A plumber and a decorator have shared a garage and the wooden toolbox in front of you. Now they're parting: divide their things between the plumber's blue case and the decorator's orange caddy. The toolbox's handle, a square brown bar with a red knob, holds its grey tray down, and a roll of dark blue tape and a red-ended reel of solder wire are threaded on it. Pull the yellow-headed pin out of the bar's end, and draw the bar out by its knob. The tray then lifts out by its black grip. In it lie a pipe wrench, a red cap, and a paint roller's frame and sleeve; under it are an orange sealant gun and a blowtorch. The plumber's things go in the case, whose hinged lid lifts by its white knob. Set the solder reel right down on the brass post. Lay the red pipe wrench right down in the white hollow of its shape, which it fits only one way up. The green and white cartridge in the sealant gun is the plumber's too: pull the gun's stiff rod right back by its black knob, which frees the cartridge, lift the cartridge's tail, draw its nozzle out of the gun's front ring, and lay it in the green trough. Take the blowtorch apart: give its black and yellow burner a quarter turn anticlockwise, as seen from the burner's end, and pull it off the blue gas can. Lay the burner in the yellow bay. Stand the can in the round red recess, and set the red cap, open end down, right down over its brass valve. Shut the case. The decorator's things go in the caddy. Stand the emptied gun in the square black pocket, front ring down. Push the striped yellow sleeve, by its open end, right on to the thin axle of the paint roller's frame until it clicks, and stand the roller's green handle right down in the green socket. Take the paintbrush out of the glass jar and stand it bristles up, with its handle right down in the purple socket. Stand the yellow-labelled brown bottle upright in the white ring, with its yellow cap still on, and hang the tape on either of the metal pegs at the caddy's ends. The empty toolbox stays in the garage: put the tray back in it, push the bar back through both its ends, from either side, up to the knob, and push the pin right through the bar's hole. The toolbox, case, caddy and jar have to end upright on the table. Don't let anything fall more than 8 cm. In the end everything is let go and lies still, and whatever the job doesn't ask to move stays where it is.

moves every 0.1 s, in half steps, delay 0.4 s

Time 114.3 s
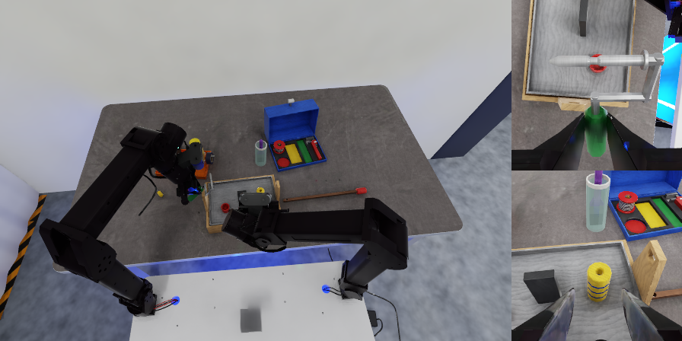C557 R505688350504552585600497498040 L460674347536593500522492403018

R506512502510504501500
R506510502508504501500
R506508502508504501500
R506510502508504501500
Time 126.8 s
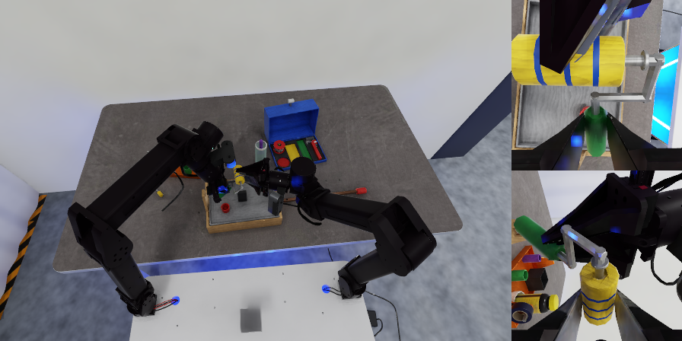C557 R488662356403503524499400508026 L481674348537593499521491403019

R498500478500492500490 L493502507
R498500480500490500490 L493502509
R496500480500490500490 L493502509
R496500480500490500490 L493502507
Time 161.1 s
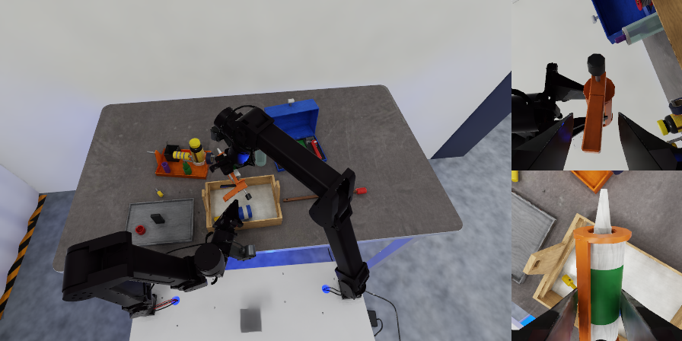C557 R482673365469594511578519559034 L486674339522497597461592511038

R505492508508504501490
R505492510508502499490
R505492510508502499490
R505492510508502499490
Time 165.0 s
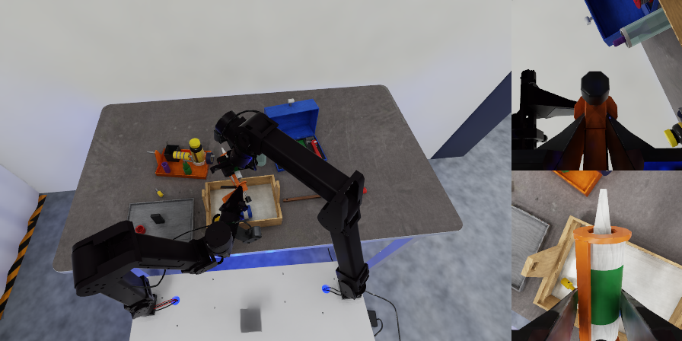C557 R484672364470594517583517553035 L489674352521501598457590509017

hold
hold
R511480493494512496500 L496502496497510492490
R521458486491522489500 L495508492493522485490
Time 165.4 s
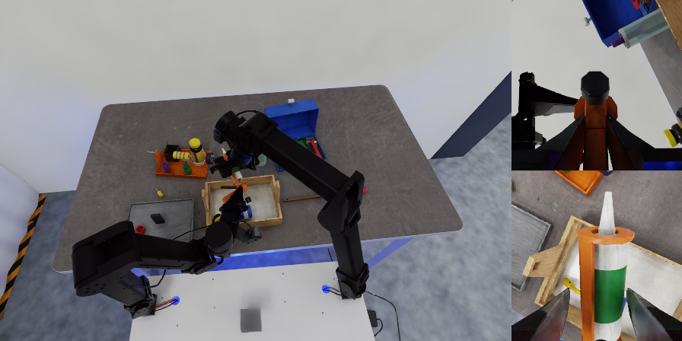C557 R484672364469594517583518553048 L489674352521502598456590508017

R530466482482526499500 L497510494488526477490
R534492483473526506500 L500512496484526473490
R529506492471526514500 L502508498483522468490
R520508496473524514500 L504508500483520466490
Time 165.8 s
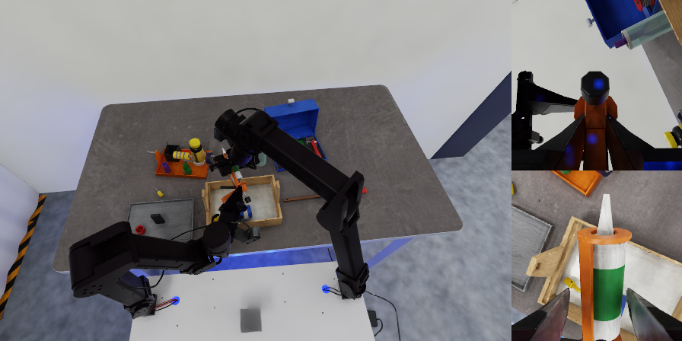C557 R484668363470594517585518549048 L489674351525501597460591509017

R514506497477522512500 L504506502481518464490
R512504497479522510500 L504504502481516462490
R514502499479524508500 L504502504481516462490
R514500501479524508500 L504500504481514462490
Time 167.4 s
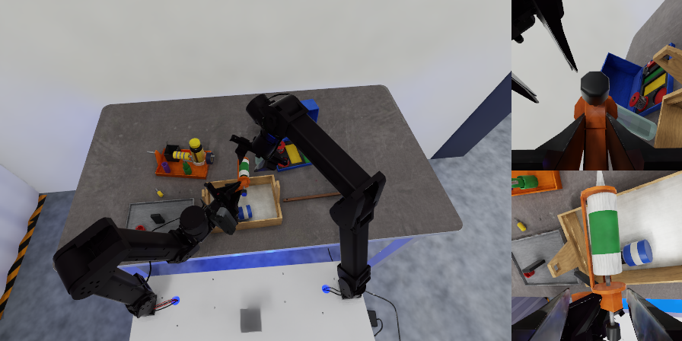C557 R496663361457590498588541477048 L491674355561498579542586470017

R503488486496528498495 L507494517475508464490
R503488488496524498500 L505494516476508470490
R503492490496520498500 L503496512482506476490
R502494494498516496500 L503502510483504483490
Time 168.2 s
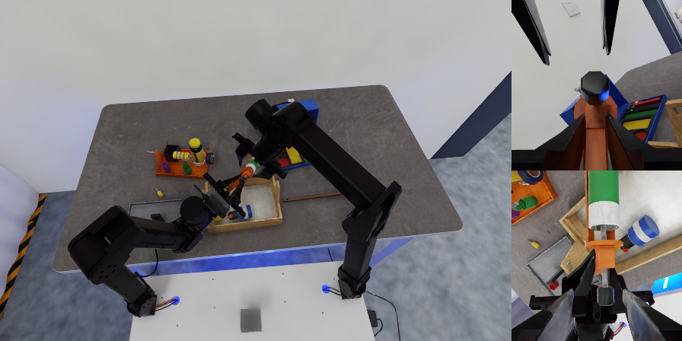C557 R495659355457590505577540450042 L493670360567491574566553447017

R506500499498506496500 L500508506492502495490
R506502499 L498508502
R504502500 L500506502
R504504500 L500506502
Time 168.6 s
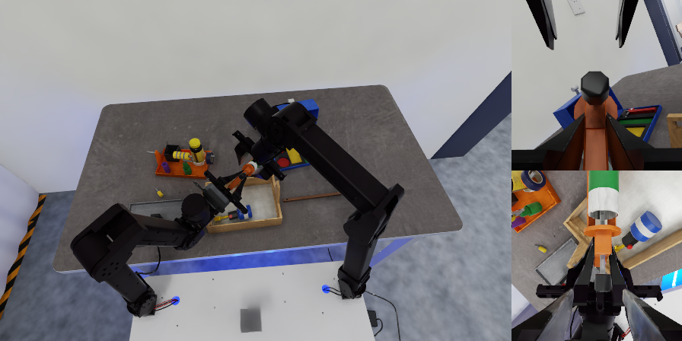C557 R495656354457590509572540443042 L494669362567490574571541442017

R504506498 L500506502
R504506498 L498504502
R502504500 L498502500
hold
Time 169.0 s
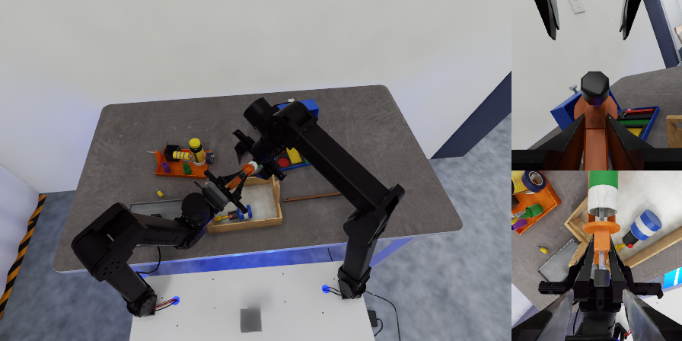C557 R495655354457590509571540442042 L494670363567490574571539441017

hold
hold
hold
R494514501
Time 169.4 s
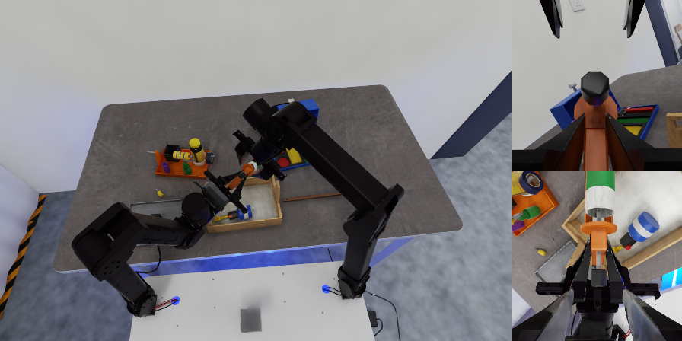C557 R495656354458590509571539441042 L494670363567491574571539441017

R490524503
R486526503
R488518505
R490514505
R494508503
R494506503
R492508503
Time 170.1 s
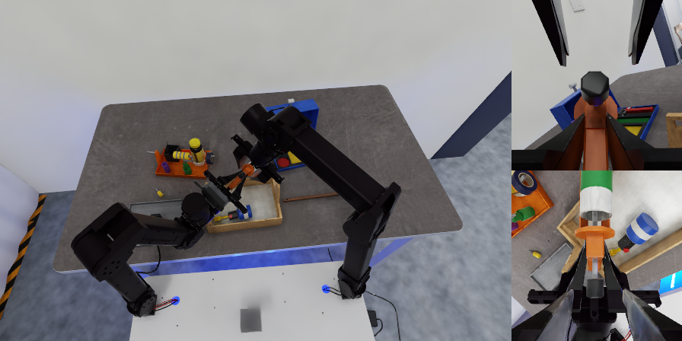C557 R494661354459591508572537441042 L494670363567491574571539441017

R492510501
R492512501
R496506502502500500460
R498500502502500500460
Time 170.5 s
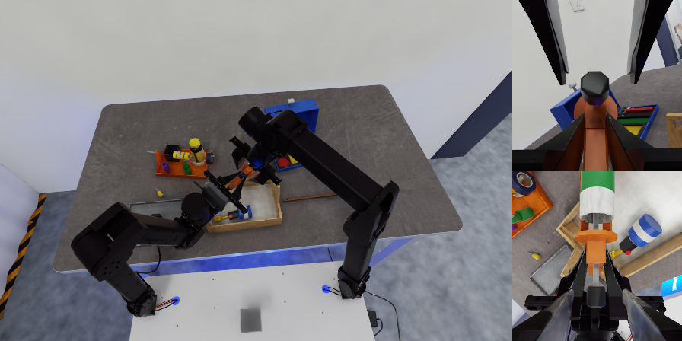C557 R493663354459591509572538441042 L494670363567491574571539441017

R498498502502500500473
R500498500500500500486
R500498500500500500486
R500498500500500500486
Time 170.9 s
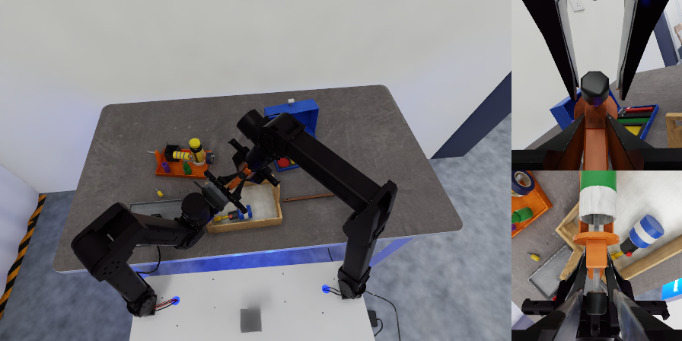C557 R492665354459591509572538441022 L494670363567491574570539440017

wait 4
R497492492
R491486483
R488482475
R486480471 L500508504
R487478469 L500508504
R487478469 L500506502
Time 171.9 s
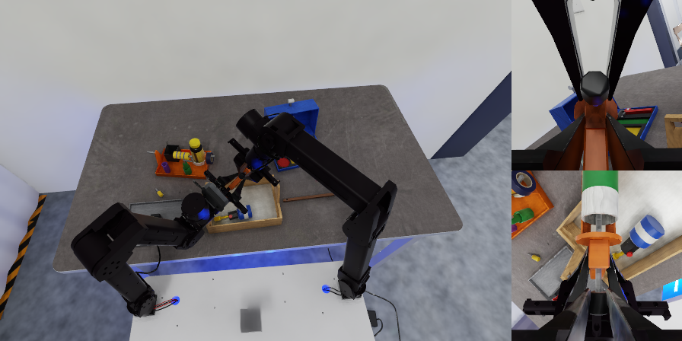C557 R492664354460591510572538442016 L494670362567490573570539440017

R487478469 L500504502
R488478471
R492486479
R497492490
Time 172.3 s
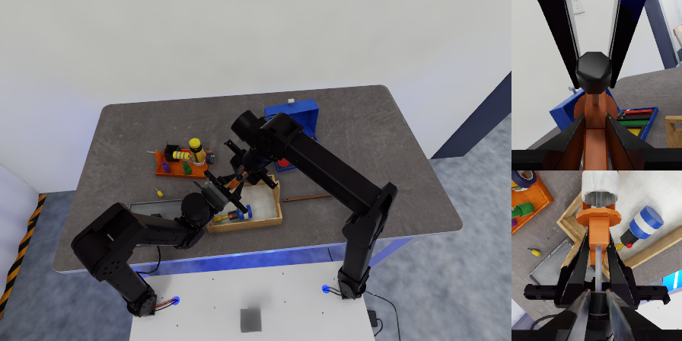C557 R490661350461591510572538441016 L494670362567490573571538440017

R499496494
R499496494
R499496494
R499496494
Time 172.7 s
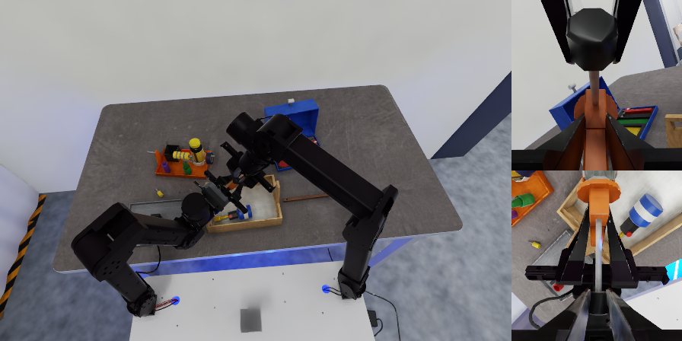C557 R488658347460591510572538441016 L494670363567491573571538440017

R498496496
R498498496
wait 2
R498498498500500502520
R498498498500500502520
R500500500500500500515
R501506508 L502492496
R501506508 L502492496
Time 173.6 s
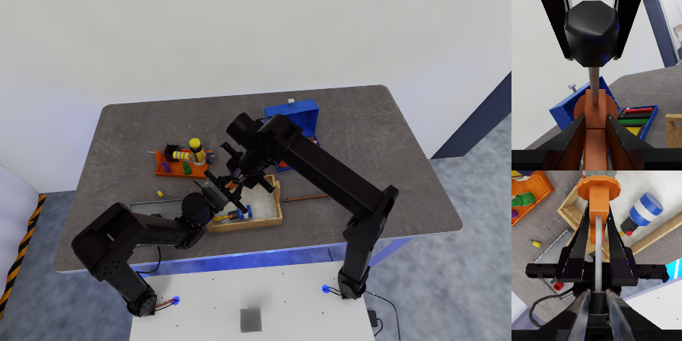C557 R488658346460591510572538441017 L494670363567491574570539440017

R503504506 L502492496
R502500504 L502494496
R513492511498504500500 L495500486498504500490
R527484516496508502500 L488506475496508500490
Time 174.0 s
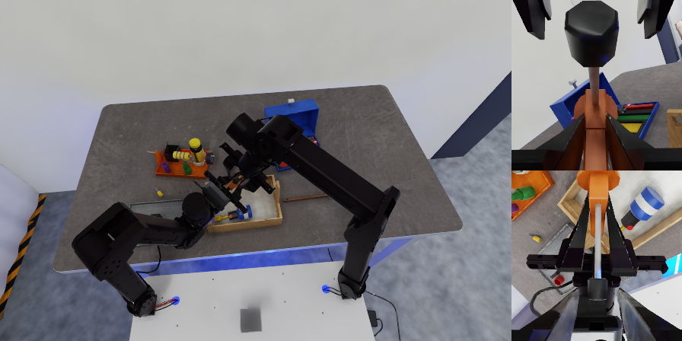C557 R488658345459591509572538442034 L494671363566492574571538441017

R528508524494512501509 L483506464494512501490
R520536528492512503509 L479504460494514501490
R514550527492510503511 L479498458494514501490
R510542525494510505507 L483500462492512503490
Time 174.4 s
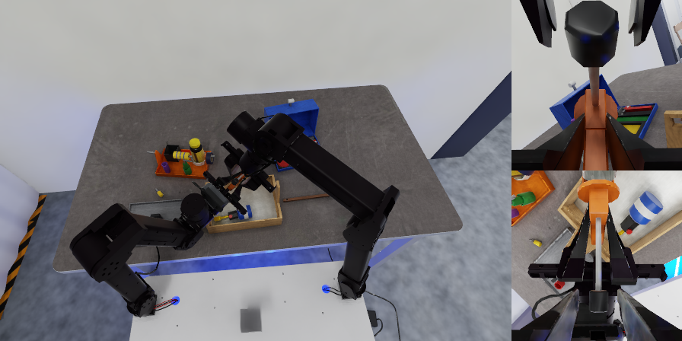C557 R489657347460591510570538440034 L493671361568492573570538440017

R507528517496508506500 L488502471492510503490
R507522515498506506506 L492504479494508501490
R505520510498504504506 L493506485494506501490
R505514510 L495502490496504502490
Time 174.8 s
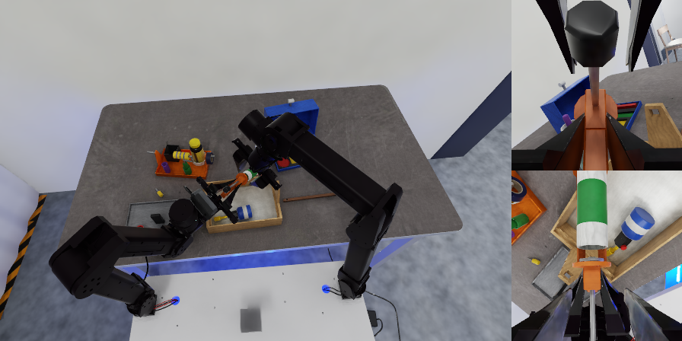C557 R494664352461592509565534433046 L489670354573494568565537434017

R503510506 L497500492
R503510506498500502500 L497502492496502502490
R504512504 L497502492
R503512506498500502500 L497502494496504500490
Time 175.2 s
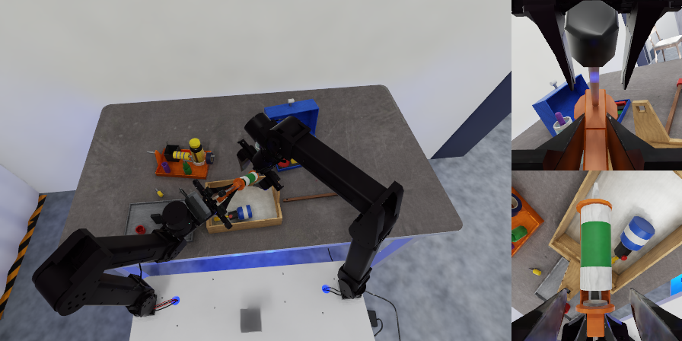C557 R496669355460591509562534429053 L487670350576496565561536430017

R504514504 L497502494
R500508502 L498502496
R498504500
hold
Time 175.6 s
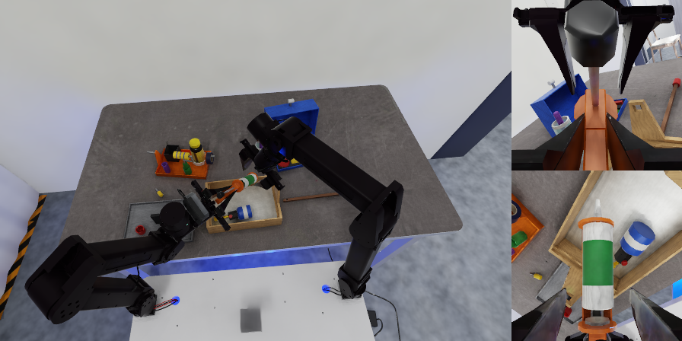C557 R497671357460591509561534428054 L486670349577498564561535428017

hold
hold
hold
hold
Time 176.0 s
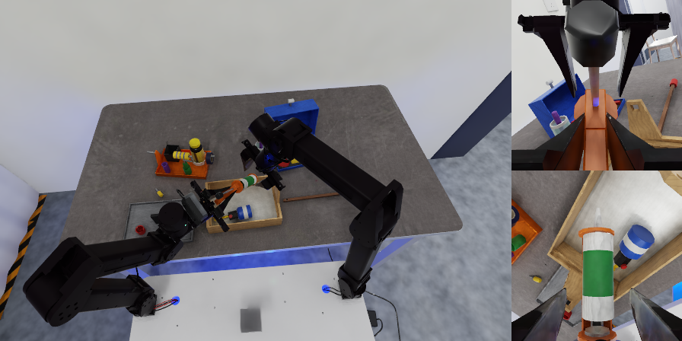C557 R498672357459591508560534428054 L486670348578498563560534428017

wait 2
R494514500
R490524501
R486528501
R488522501
R490516501
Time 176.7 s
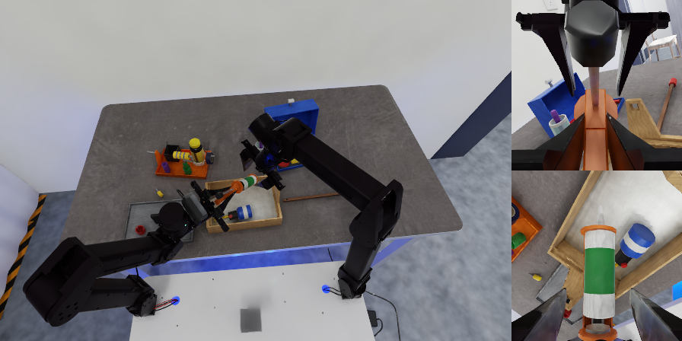C557 R498672357459591508561534428054 L486670348578498563560534427017

R494508501
R494508501
R494512501
R492516501
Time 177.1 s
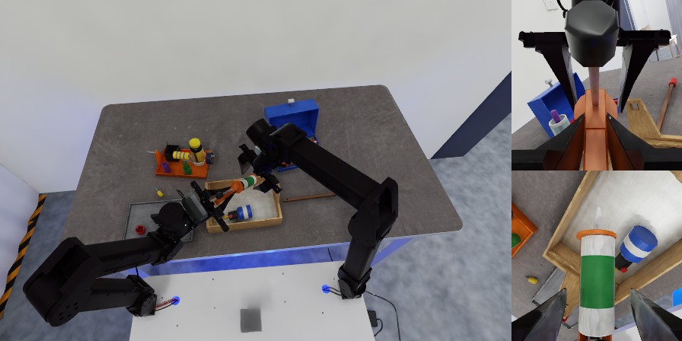C557 R496677357459591507561534428054 L486670348578498563560534427017

R492514501
R496508502500502500460
R500502502500502500460
R500500500500502500460
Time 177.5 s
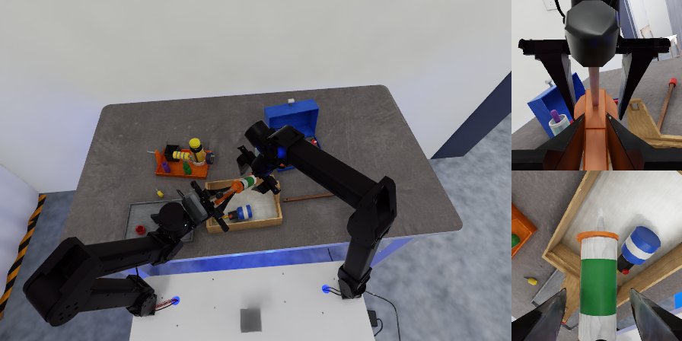C557 R495679358458591507561534428054 L486670348578498563560534427017

R500500500500502500470
R500500500500502500470
R500498500500502500470
hold
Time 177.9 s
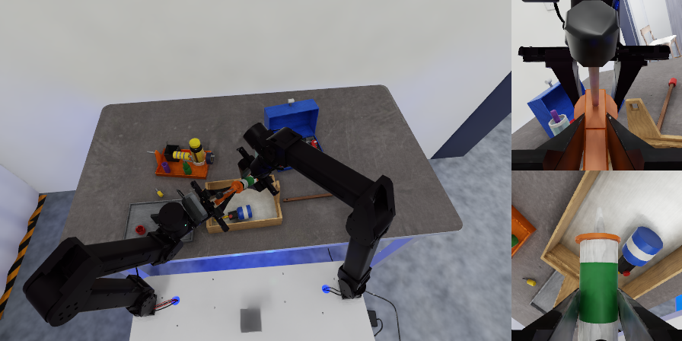C557 R494680358458591507561534428032 L486670348578498563560534427017

hold
hold
hold
R504494498495496508490 L500498498
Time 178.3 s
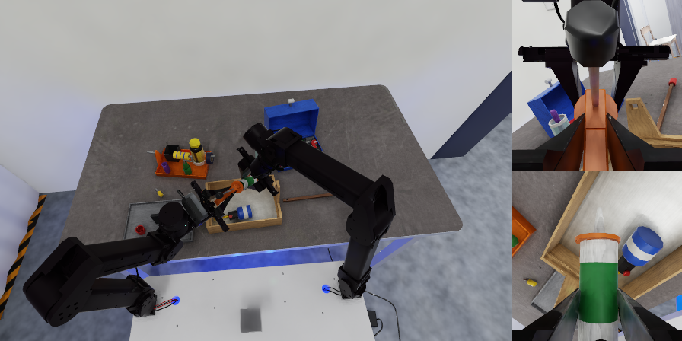C557 R494680358458591507561534428032 L486670348578498563560534427017

R506488499489492515490 L500498498502502498490
R508486497484490521490 L502500496
R510488497482488519490 L502502496502502498490
R512488499482488521490
R512490501482486523490 L502504498502502498490
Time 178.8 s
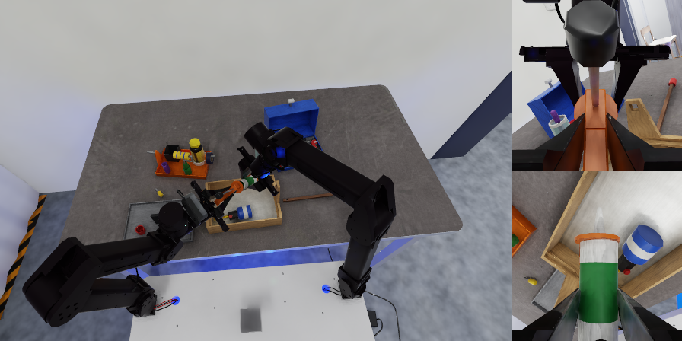C557 R494680358456590505560534428032 L486670348578498563560534427017

R510486499482486525490 L502506498
R508480495482488523490 L500508500
R505468486486490519490 L500510500
R500460478489490517490 L498514502
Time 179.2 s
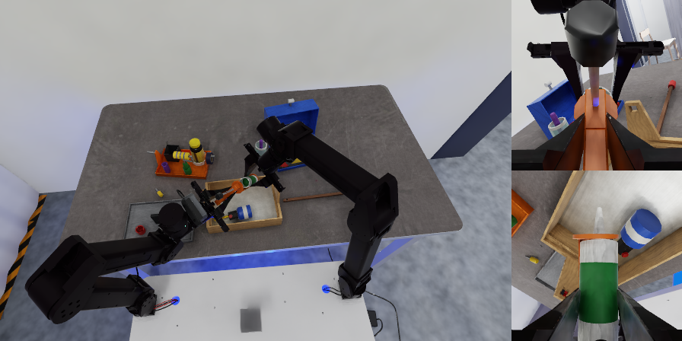C557 R496678357446584494560533427032 L486670348578497562559534427017

R509450483491492515490 L496520504496496504490
R523442490493494513490 L496520504496496506490
R543458514508490503490 L492510521488482503490
R556480529521486494490 L487500541482470499490
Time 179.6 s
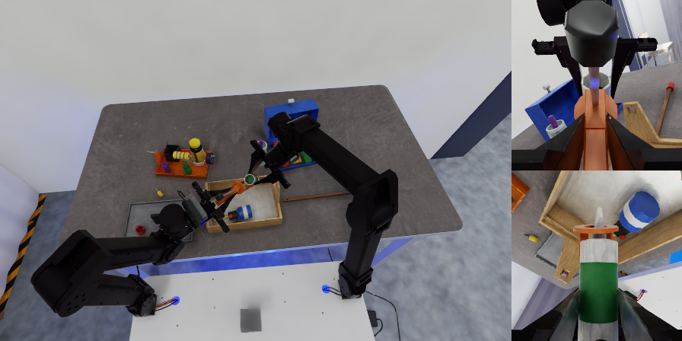C557 R498674357436575481560533427032 L487671347579495561559535427017

R561500541529484486490 L482490553478464496490
R562508545532482483490 L480492552476462496490
R540504531521486490490 L485500533484474499490
R539510533521484488490 L479500534484474499490
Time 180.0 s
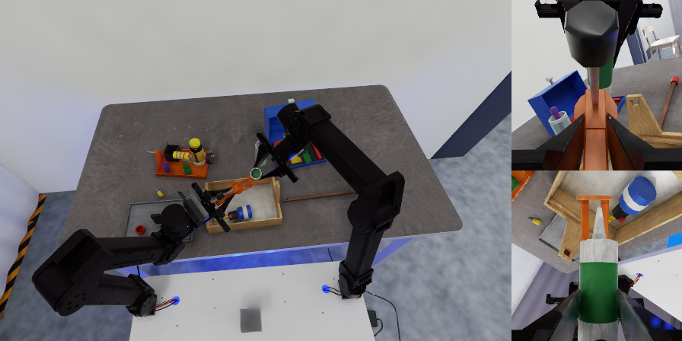C557 R502666357434572479560535428032 L486673349577498564561534428017

R545514542525482486490 L474492544482470497490
R535512533521486490490 L479490534486476497490
R533516535521484488490 L475494534484474497490
R534522545525480486490 L466490541482470497490
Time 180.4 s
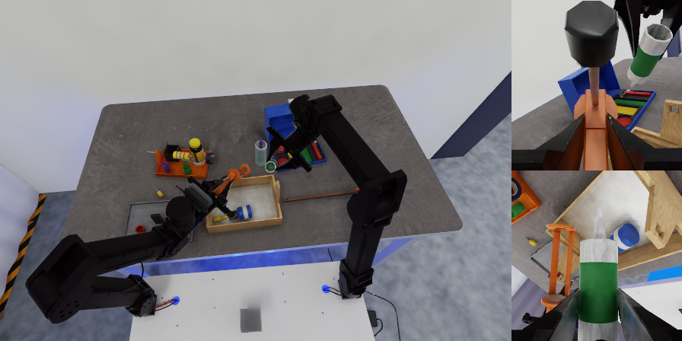C557 R514667365443581487570540441032 L483669358560504580577524441017

R529518539521486490490 L471490534488476497490
R529522541523484490490 L467492533486474497490
R530528547525480486490 L460490541484470497490
R527526540519484488490 L467490535488474497490
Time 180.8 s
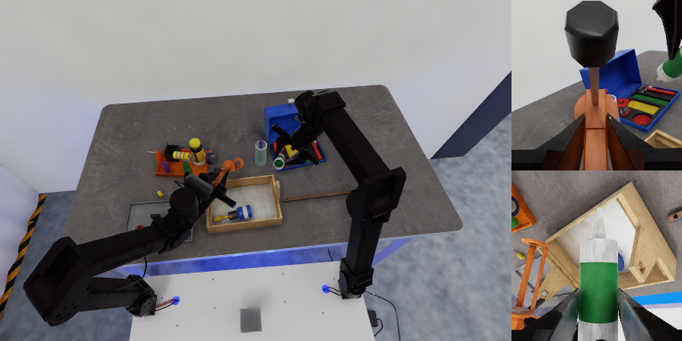C557 R521670372451587493579541454032 L479666365547509588586517452017

R527530542519484488490 L463494535486474497490
R530534549523480486490 L455490540482470497490
R525528540519484490490 L461490533488474497490
R525530542519482488490 L457496533486474497490
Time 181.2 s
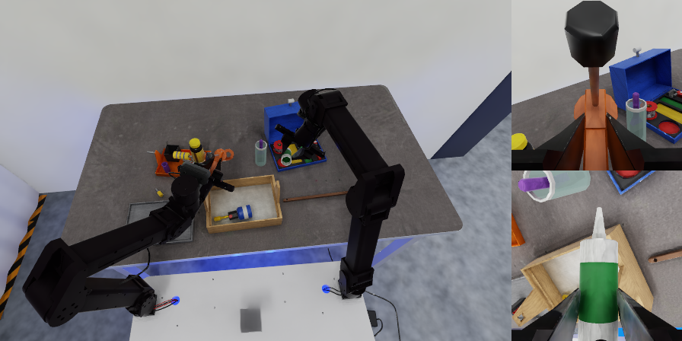C557 R527675380460592502586539467032 L473663372532514594593511466017

R526534550523478486490 L451494540484470497490
R523530542519482488490 L457490531488474497490
R526532544521482488490 L455496530486474497490
R530534553525478486490 L449496538484470495490
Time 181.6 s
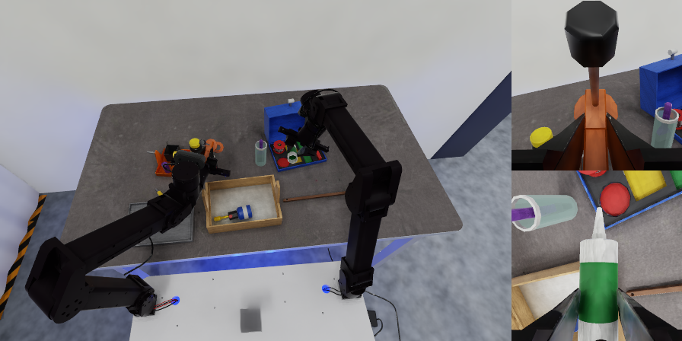C557 R532680387467594509592534480032 L466660379517520596598507481017

R522526544519484488490 L455496530488474497490
R524526548521482486490 L454498528488474497490
R530530553523478484490 L447498536484470495490
R524524544519482488490 L456498526488474495490
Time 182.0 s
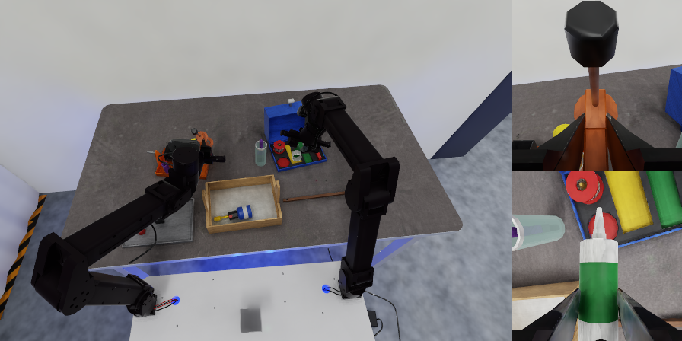C557 R537686394474595518596528494032 L458657386502527596600503497017

R530522547521482488490 L454504524486472495490
R534522555525478486490 L447506532484468495490
R526518544521484490490 L454506524488474497490
R528522544521484488490 L456510520486474495490
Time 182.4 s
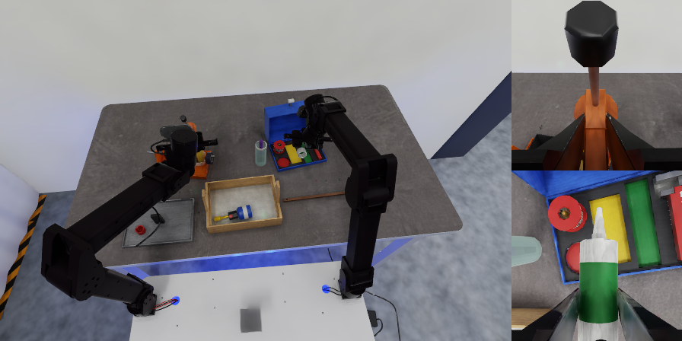C557 R543691402481594527598518507032 L449655392487533593599499514017

R530530551523482486490 L452510528485470493490
R527524542519486490490 L456510520486474495490
R514538525510492495490 L456520518484474497490
R499554514506494500490 L452520524482468495490
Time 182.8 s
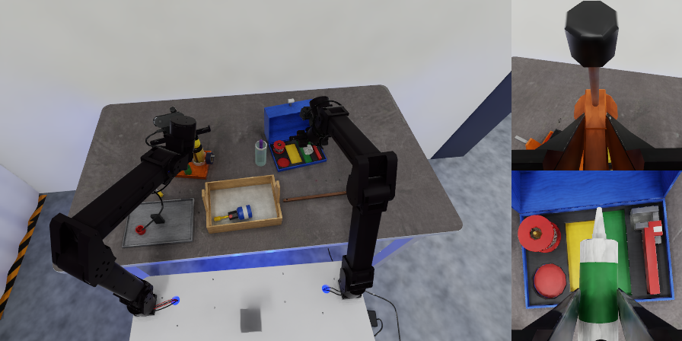C557 R549695409486592537598508518032 L441654398474540588595496530017

R495544510 L442528527481462492490
R495518508 L444536521479460490490
R495496510 L452546520477460490490
R495496508 L454552516477460490490
